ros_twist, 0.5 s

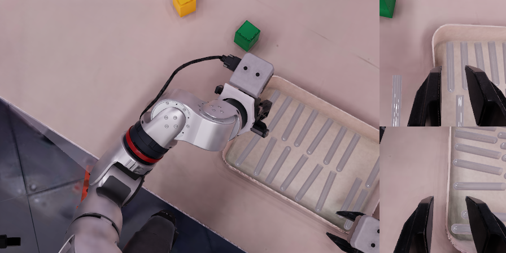R 247 -128 45, 5 76 -65, 99 4 13, 32. L 361 72 66, 63 -23 -74, -7 -97 23, 24. Camera 70 41 922, 22 13 -97, 49 -87 0

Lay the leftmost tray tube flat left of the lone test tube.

right_twist: {linear: {x: 0.000, y: 0.000, z: -0.002}, angular: {x: 0.00, y: 0.00, z: -0.01}}
right_gripper: {position: 0.015}
left_twist: {linear: {x: -0.001, y: 0.000, z: -0.001}, angular: {x: 0.00, y: 0.00, z: 0.00}}
left_gripper: {position: 0.023}
